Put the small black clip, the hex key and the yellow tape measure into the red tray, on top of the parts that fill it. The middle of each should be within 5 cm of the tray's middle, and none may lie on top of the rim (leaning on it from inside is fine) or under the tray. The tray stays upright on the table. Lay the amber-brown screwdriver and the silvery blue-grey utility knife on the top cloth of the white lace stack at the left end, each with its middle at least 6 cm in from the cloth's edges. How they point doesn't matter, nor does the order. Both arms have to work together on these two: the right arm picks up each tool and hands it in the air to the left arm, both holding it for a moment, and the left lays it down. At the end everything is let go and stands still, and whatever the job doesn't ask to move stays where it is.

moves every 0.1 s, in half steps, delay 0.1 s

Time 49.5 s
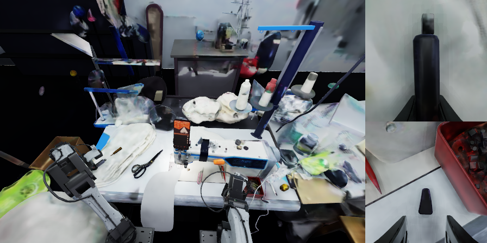C546 R565710329534578553585499447035 L372711365522594526572502431019

L505504493
L504502498
hold
hold
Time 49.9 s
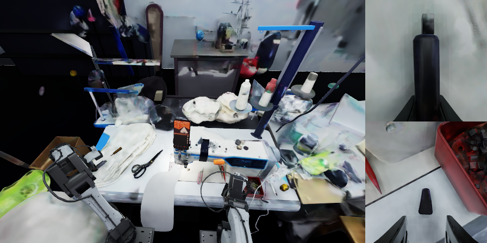C546 R565710329534578553585499447035 L372711364524594524573499431019

hold
hold
R511500525508504499500 L500500502500500500520
R523502550516506496500 L500500502500500500520
R523518550514506497500 L500500500500500500513
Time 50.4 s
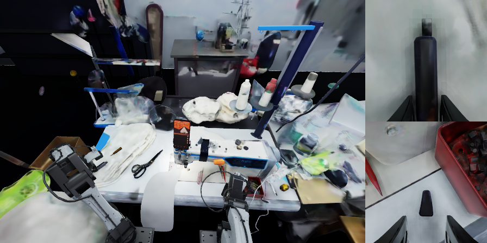C546 R565710330534577554585500447035 L372711363524594524572499431031

R522528540510504497500
R514520521506502497500 L502474486496502496500
R511508511504502498500 L507448471493504493500
R507500505 L497420468495502494500
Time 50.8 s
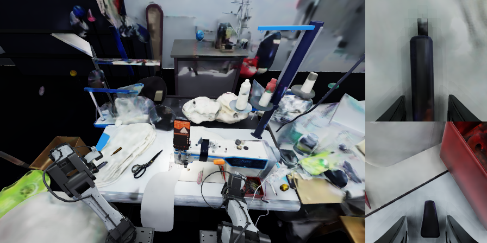C546 R567717333534579552584499446035 L373711362526594523572497431038

R506502499 L485402469
R506502497 L480422486502500504500
R506500497 L482448502507500507500
R506500497498502500495 L492472505505500506500
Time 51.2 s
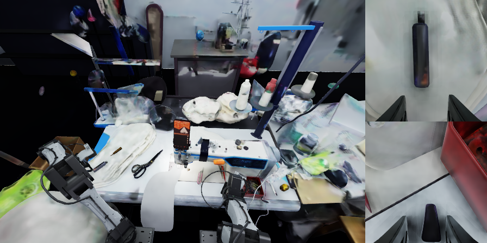C546 R567718334534578553584500446035 L370701359527594522572496431038

R506500497498502500495 L496478504505500506500
R506500497498502500494 L497478506505500506500
R504500498498500500494 L497478506505500506500
R502500500498500500494 L497478506505500506500
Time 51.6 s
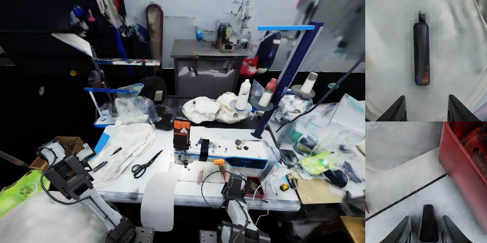C546 R567718333534578552584500445028 L369700359526594522572496431038

R500500500498500500494 L497478506505500506500
R498500500498498500494 L496478504505500506500
R498500500498500500494 L497478506505500506500
R498500500498500500494 L496480504505500506500
